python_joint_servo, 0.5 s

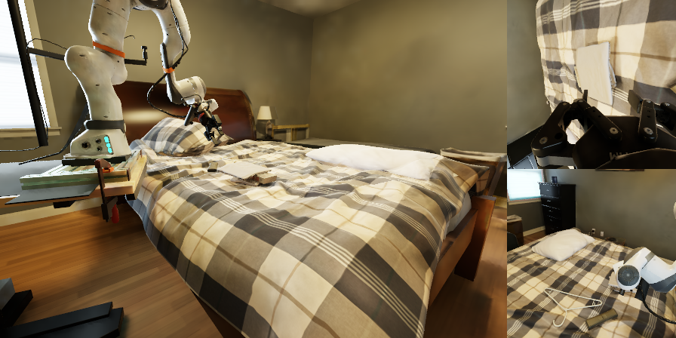R joints -20 20 42 -142 -83 123 66, 456 45 194, 32 -61 -72, -26 68 -69, 71. Camera 219 -1064 305, 34 91 -23, 93 -36 0
arm.servo_j([-0.349, 0.350, 0.727, -2.486, -1.442, 2.142, 1.151])
arm.gripper.move(0.071)

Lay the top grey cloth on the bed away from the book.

arm.servo_j([-0.220, 0.589, 0.609, -2.352, -1.588, 1.938, 1.241])
